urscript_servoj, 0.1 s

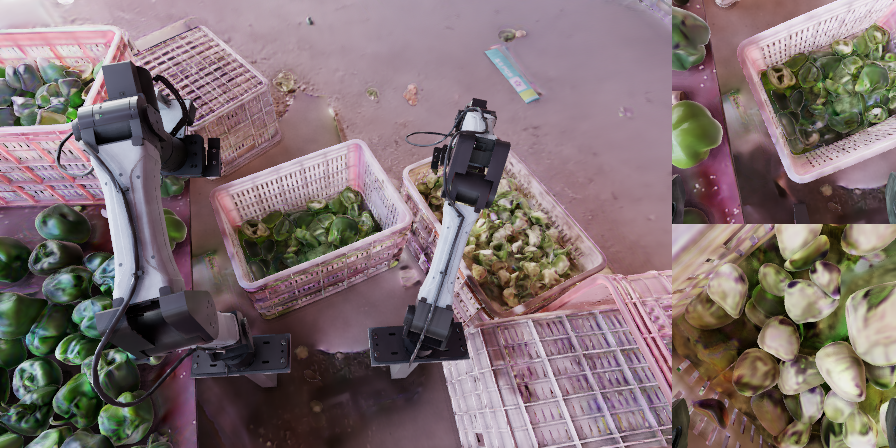R joints -22 147 120 -55 0 -5, 484 -386 323, 13 -5 -99, -30 -95 1, 97. L joints 12 78 98 -83 6 12, 280 233 665, 47 -1 -88, -3 -100 -1, 98. Camera -180 -18 1202, 51 -1 -86, -6 -100 -2
servoj([-0.3809, 2.5650, 2.0902, -0.9559, -0.0044, -0.0809]) # right
rq_move(3) # right
servoj([0.2116, 1.3535, 1.7184, -1.4531, 0.1028, 0.2090]) # left
rq_move(0) # left

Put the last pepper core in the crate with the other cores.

servoj([-0.3783, 2.5051, 2.0712, -0.9508, -0.0092, -0.0776]) # right
rq_move(0) # right
